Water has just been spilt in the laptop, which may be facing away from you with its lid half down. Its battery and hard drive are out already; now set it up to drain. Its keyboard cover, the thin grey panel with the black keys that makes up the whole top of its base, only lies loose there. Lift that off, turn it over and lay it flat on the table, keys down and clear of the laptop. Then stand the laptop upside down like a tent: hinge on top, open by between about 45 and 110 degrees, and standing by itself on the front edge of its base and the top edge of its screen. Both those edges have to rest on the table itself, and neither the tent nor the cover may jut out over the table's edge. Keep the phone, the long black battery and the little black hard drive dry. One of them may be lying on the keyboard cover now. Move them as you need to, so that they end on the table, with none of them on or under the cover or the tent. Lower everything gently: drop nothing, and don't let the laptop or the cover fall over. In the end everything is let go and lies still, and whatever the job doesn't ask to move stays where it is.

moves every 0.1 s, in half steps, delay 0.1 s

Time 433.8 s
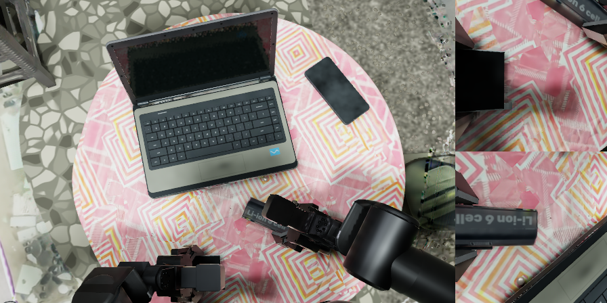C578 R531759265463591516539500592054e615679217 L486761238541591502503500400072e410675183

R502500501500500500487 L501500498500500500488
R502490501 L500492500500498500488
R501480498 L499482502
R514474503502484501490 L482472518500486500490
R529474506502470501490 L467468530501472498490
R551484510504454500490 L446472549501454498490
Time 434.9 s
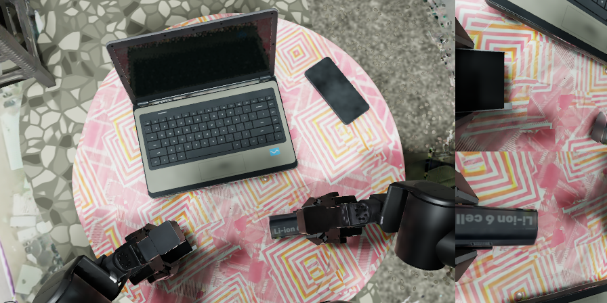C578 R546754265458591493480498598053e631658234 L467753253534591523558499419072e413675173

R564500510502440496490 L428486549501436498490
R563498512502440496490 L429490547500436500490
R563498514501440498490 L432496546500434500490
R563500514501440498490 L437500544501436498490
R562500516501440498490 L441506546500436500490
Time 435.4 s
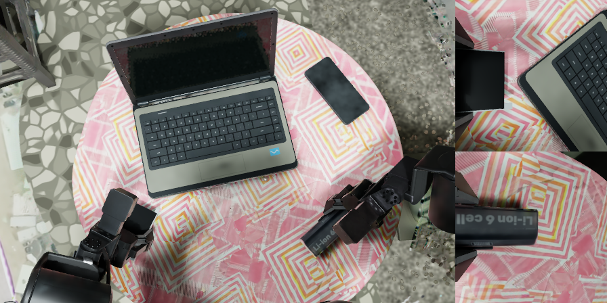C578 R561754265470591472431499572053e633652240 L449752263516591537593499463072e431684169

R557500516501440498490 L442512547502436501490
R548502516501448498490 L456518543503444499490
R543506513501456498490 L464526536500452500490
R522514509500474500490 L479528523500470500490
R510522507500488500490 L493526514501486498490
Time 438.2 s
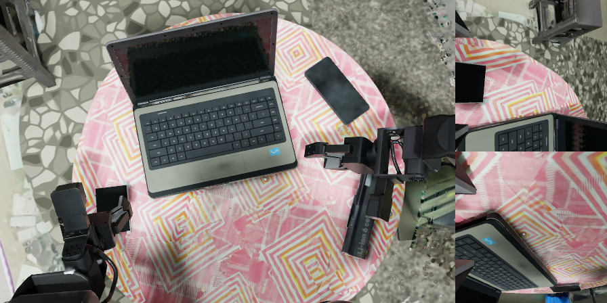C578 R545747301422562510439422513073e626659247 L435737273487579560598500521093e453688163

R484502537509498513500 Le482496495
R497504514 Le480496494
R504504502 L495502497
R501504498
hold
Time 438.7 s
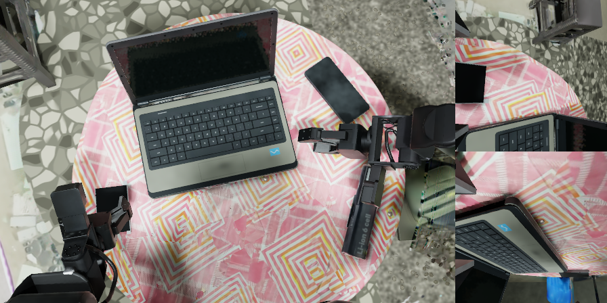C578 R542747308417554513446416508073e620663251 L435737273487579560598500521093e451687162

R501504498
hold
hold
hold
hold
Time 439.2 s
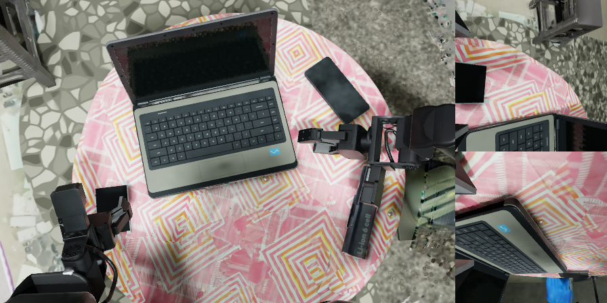C578 R542747307417554513446416508073e620663251 L435737273487579560598500521093e451687162

hold
R500506500500500500460
R500510500500500500460
R497518501500500500460
R496524503500500500476
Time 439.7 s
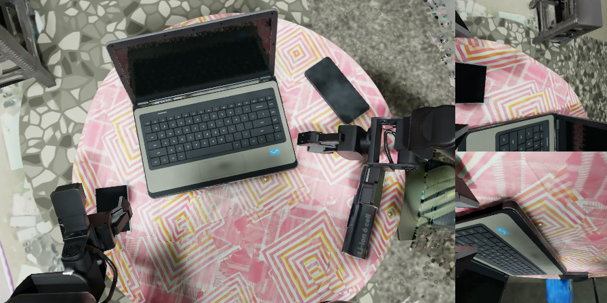C578 R542749307417554513446416508039e619664251 L435737273487579560598500521093e451687162

R496528503498500499488
R496526503
R491520504
R485516503
R478506504
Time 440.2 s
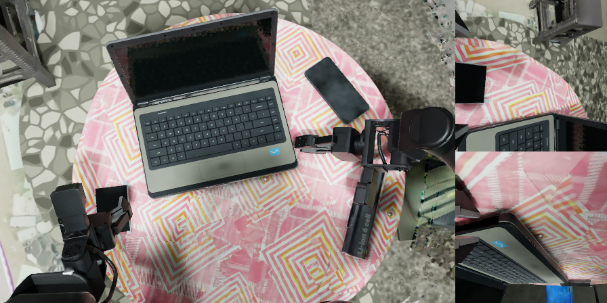C578 R540755308417555512446416508022e615667253 L435737273487579560598500521093e451687162

R475500505501500503500
R472498506502500510500
R470498505503500515500
R473498504503500520500
R472494506504500527500
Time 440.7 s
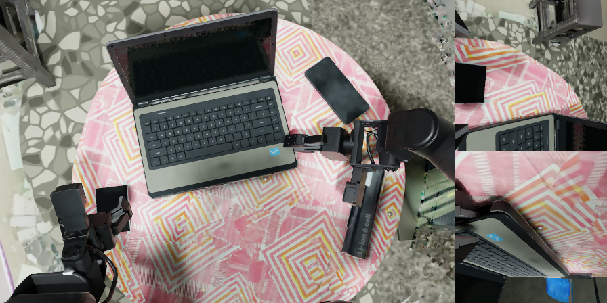C578 R534756308413548513453412507022e610670254 L435737273487579560598500521093e451687162

R475494505503500524500
R479496505503500517500
R490496506500500509500
R494496504
R496496503
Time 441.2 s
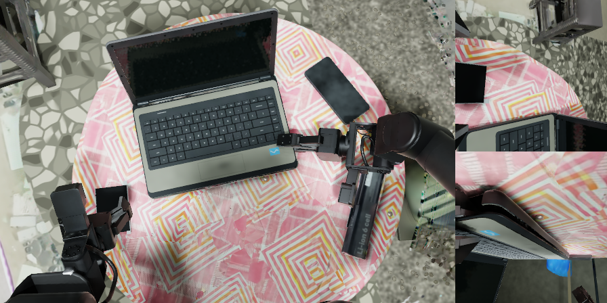C578 R530755309407535513466406505022e604673256 L435737273487579560598500521093e451687162

R496496503
R496496503
R496494503
R497496501
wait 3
R499498502500500500478
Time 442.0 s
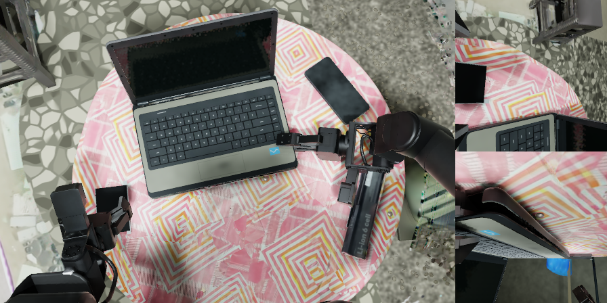C578 R530755309407534513466406505022e604673256 L435737273487579560598500521093e451687162

R499498502500500500478
R501492503497502505486
R501488503492502512486
R501478503484504519487
R500472504479504523488
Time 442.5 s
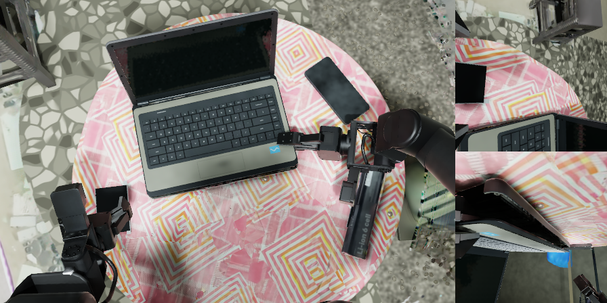C578 R530752309405528513473404510012e602673258 L435737273487579560598500521093e451687162

R501468503477504524490
R502470501475504523492
R505466494475504514494
R508464488474502503500
R509450482473500500500
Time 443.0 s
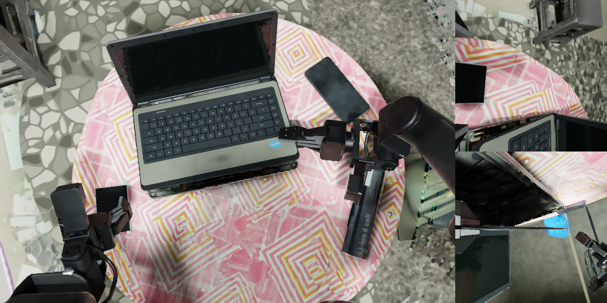C578 R529743309402513512491406531004e597673261 L435737273487579560598500521093e451687162

R508444484472502497500
R506454488479502498497
R506466488485500499497
R502482492493500501497
R504490497
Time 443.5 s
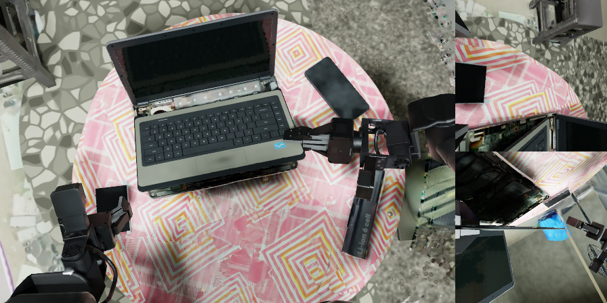C578 R530733306402519510488413549004e608671256 L435737273487579560598500521093e451687162

hold
R501496503
R501496503
R501496503
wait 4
R501476494500500496497
R504452488499502493497
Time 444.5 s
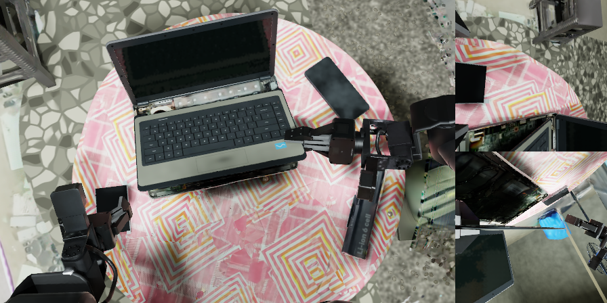C578 R530731306402519510489414549004e611669254 L435737273487579560598500521093e451687162

R511426474489502490497
R512416463481500488497
R515426458462500492497
R515444461445502494497
R515468461435500496497
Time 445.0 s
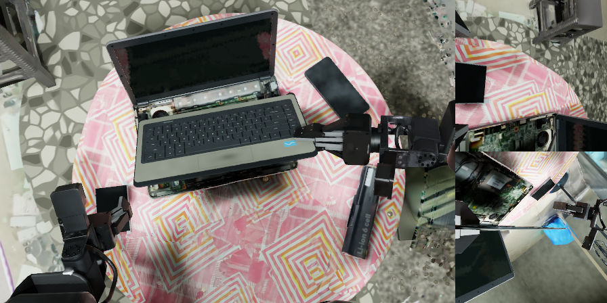C578 R533713301404528509485427567004e627657246 L435737273487579560598500521093e451687162

R517478462430500496497
R518486464431500494497
R519488463432498492497
R517498462431496490497
R519502463431494490497
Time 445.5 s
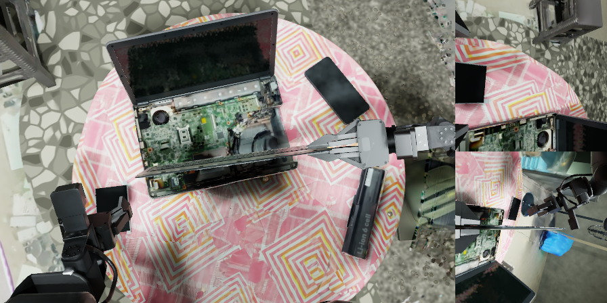C578 R538708294406532491485481597004e634648244 L435737273487579560598500521093e451687162

R518510464432494488497
R515516465433496486497
R514524464432496483497
R514528464433496482497
R508536466434496480497
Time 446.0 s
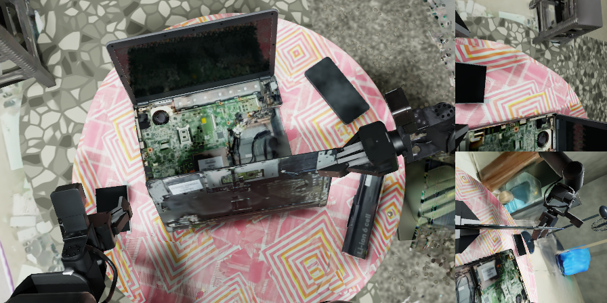C578 R543712285410532469485544589004e634646246 L435737273487579560598500521093e451687162

R505540469434498480497
R500546469432500479497
R498552468433502477497
R492560467435504478497
R487564469435506478497
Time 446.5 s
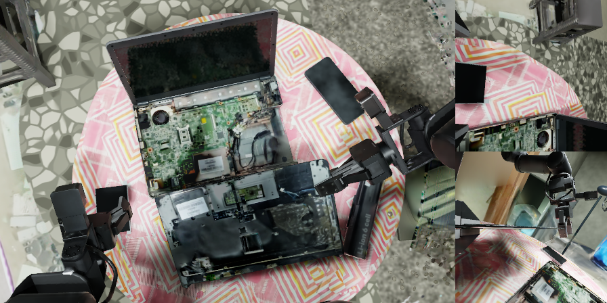C578 R544725278416526453501588548004e626654252 L435737273487579560598500521093e451687162

R484568469438508480497
R482568473444510483497
R488556480463506490497
R490542488479502496497
R497532496491502500497
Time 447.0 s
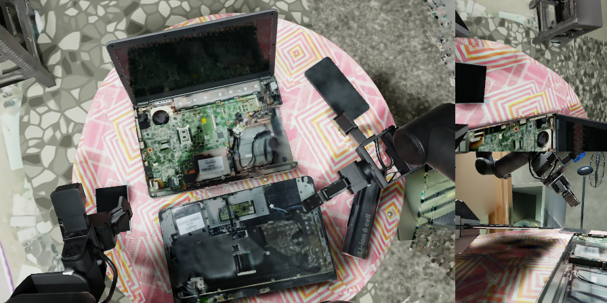C578 R541741272416518449517598507004e612667257 L435737273487579560598500521093e451687162

R498528495
R500520496
R499514493
R500506496
R500502496
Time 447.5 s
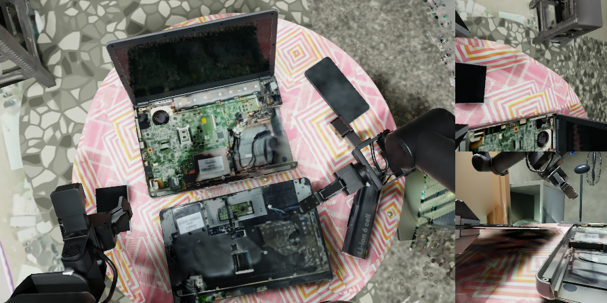C578 R540747272415517450517598504004e607670258 L435737273487579560598500521093e451687162

R502500496
R502500496
R500498496
R500498496
R502498496
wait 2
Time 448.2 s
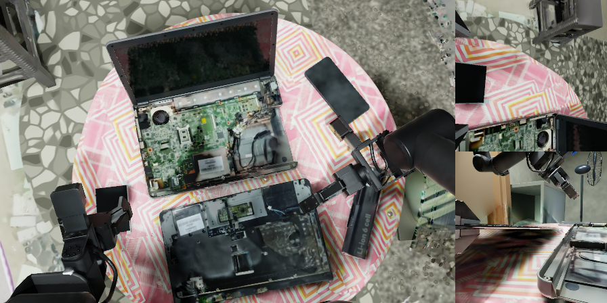C578 R540747271415516449517599504004e606671258 L435737273487579560598500521093e451687162

hold
hold
R499500497505498494540 L500500500500500500460
R497500496512498486540 L500500500500500500460
R496502498520498479535 L500500500500500500461
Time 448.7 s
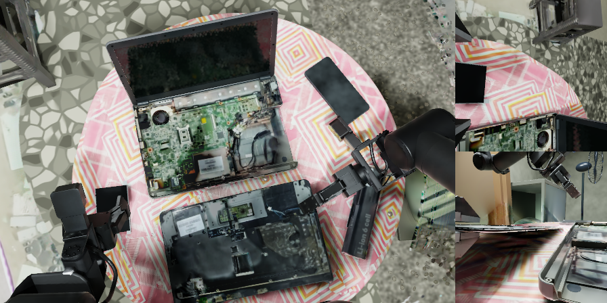C578 R540747271416520449520598506021e608670257 L435737273487579560598500521075e450687162

R497504496527498473516 L500500500500500500481e476494494
R499512497526498471505 L500500500500500500493e471494494
R500518496523498472500
R499526497520498470500
R501528498520500470500 L504500500
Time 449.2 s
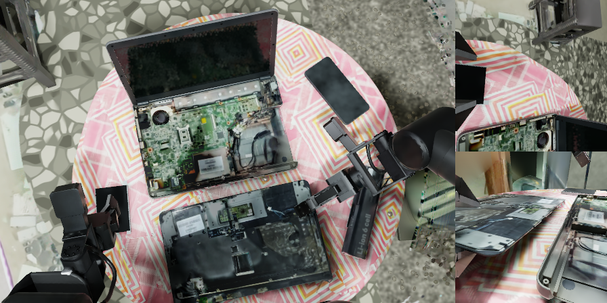C578 R540751270426550455543586526046e616665254 L435737273487579560598501521047e447686162

R506522505515500479500
R516516508509500487500 Le472492497
R526510515505500491500 Le469492495
R531504518
R535500524 L503490517510492498500
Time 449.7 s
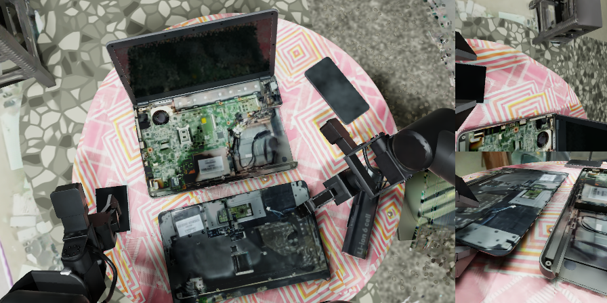C578 R543755272434564460554577533046e618665252 L435737273487579560598501521047e445686162

R538500526 L508480533518484496500
R544488529499502502500 L512468556527472491500
R545474532497506505500 L511458571535464489500e539512515
R534450549499522506500 L513454581536462478500e533516528
R520432562502536505500 L509460579533466470500
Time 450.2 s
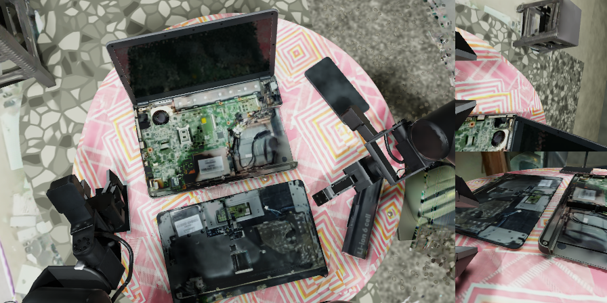C578 R550751277431560460552580531046e620661253 L436730284478567571592491537047e453688163

R509422574504548502500 L505460579526468462500
R500420579502556501500 L500464574521470455500
R494420582499558502500 L491464571513472448500e491520570
R492426581494558504500 L487470565508474445500e469518570
R485434582488556505500 L485472560500478446500
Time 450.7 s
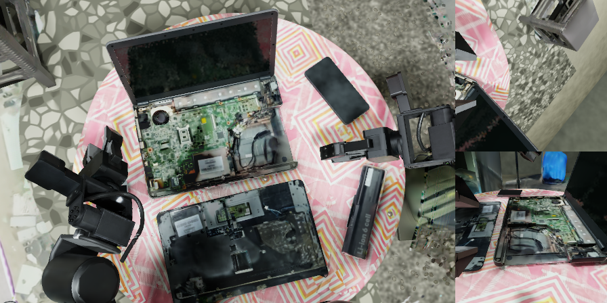C578 R549728299417555498555583502046e631652246 L439720304482559578566448555047e462693179

R482440583485556508500 L488476554494480445500
R475446584479552510500 L489474553491482444500e467506582
R473452583474550511500 L492476552487482442500e464502580
R469456583469546513500 L490478546482482446500
R468462580464542513500 L493476546480482447500
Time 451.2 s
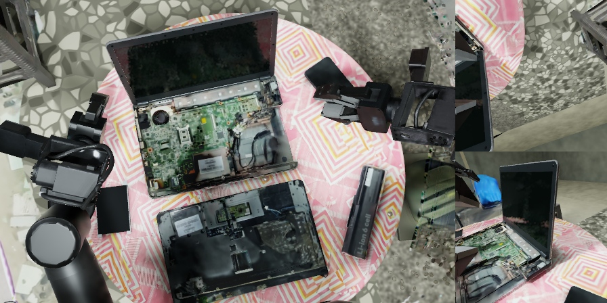C578 R543712321418550528538584461046e632652243 L439715318501569572524430567047e457695198

R465466581461540511500 L498474544479484444500e470486581
R463466582458538512500e448564518 L501476543477484443500e467482578
R463470578454532510500e434572525 L500478540474484446500
R466472575453532510500 L503476538473484448500
R471476575450530506500 L508472538470484449500e472468578
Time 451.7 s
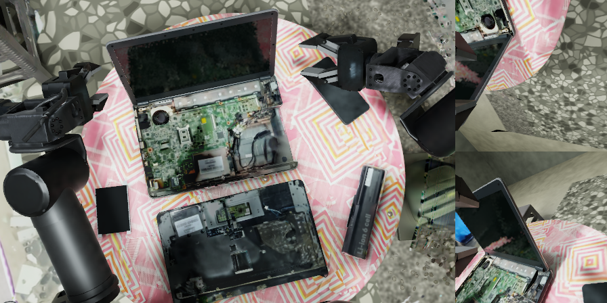C578 R535706340425556534511562422046e620664249 L439710329524576560481443580047e453691218

R472478569449526503500e408534566 L509472536468484448500e455462571
R472484564449522499500e398524574 L509470536467484450500
R473482562447520498500 L506472532468486452500
R483482552459516497500 L504478522473492464500
R485484539470512498500e425486554 L502484514479494471500e451462534
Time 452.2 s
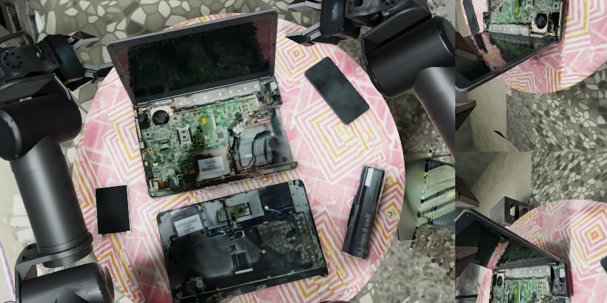C578 R529703356431569521491521403046e600669265 L441703339548574548450478584047e443682234

R492496516483506498500e452500523 L501492503487498482500
R491496504495502502500 L496498494492500494500
R504502500 L499500488496502495500
R504502500 L501500489496504495500
R503502499 L501500489496504494500
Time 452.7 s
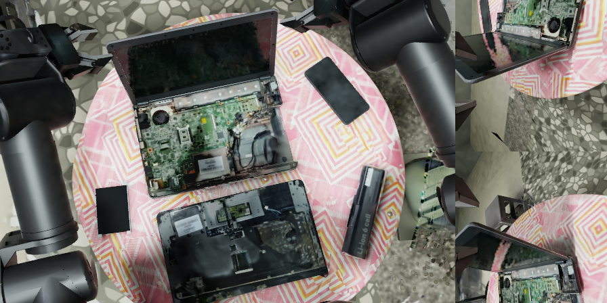C578 R527702359432572516488511401046e592667271 L441702341552573545446487583047e438678238

L499500488496502494500
L497500492
L498500495
hold
hold
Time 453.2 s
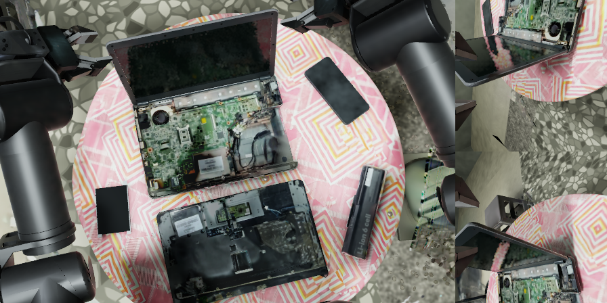C578 R527702359433572516488511401046e592667271 L441702340554572544447489584047e437678237

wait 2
R493508501 L506508505
R486516502 L513518509
R470528505 L525528517
R462536505e445522497 L534536522e488492505
R461536498e446528491 L537534515e483496498
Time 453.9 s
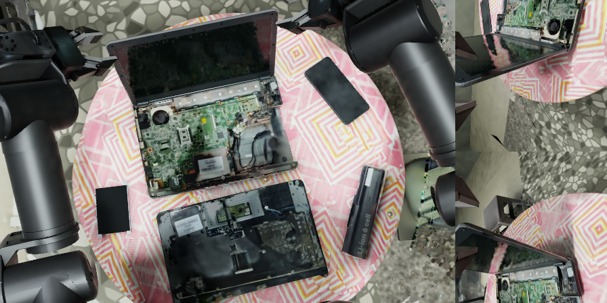C578 R525706361433573517488511401046e589668271 L444706342554571544446489584047e438678238

R462532487 L526532502
R485520472503496504500 L525520481504506502500
R495510457506490505500 L523512464507510499500
R507506452511488505500 L517506453512514499500e466520444
R510508449511486505500 L516508447512516499500e453516438
